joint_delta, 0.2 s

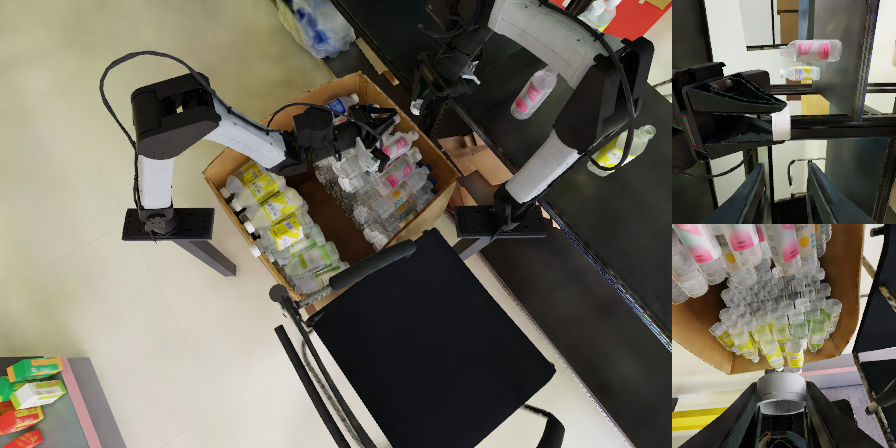R joints 32 92 84 -80 -25 98, 207 -188 177, -20 36 -91, -90 -42 3, 30. L joints -74 116 56 59 -9 90, 178 -120 166, 43 -90 -2, -1 2 -100, 28. Camera -291 2 829, 33 -1 -94, -1 -100 0

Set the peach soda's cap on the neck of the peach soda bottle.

R500495500500499500496 L500513518490498501501
